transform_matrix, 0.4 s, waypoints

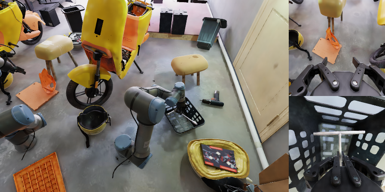R 374 -818 90, -6 -19 -98, 60 -79 12, 10. L 375 464 412, 48 0 -88, 2 -100 1, 88. Camera -477 -601 1210, 67 8 -74, 12 -99 0
right matrix: 0.800 0.596 -0.061 0.374 0.577 -0.794 -0.192 -0.818 -0.163 0.119 -0.979 0.090; gripper: 0.010
left matrix: 0.876 0.022 0.482 0.375 0.023 -1.000 0.004 0.464 0.482 0.008 -0.876 0.412; gripper: 0.088

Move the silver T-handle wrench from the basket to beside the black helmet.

right matrix: 0.801 0.596 -0.055 0.374 0.577 -0.794 -0.192 -0.802 -0.158 0.122 -0.980 0.195; gripper: 0.000
